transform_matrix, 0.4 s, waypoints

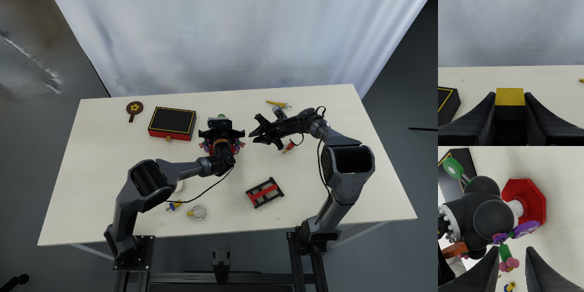R 356 -148 149, 22 69 -69, -40 -58 -71, 22. L 408 -27 187, 96 -5 -27, -5 -100 0, 22. Camera -161 4 934, 53 -2 -85, -5 -100 -1
right matrix: 0.888 -0.403 0.223 0.356 -0.436 -0.577 0.691 -0.148 -0.150 -0.711 -0.687 0.149; gripper: 0.022
left matrix: 0.266 -0.049 0.963 0.408 -0.013 -0.999 -0.048 -0.027 0.964 0.001 -0.267 0.187; gripper: 0.022

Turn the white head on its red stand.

right matrix: 0.938 -0.232 0.258 0.383 -0.345 -0.689 0.637 -0.164 0.030 -0.686 -0.727 0.141
left matrix: 0.265 -0.047 0.963 0.408 -0.013 -0.999 -0.045 -0.025 0.964 -0.001 -0.265 0.188; gripper: 0.037
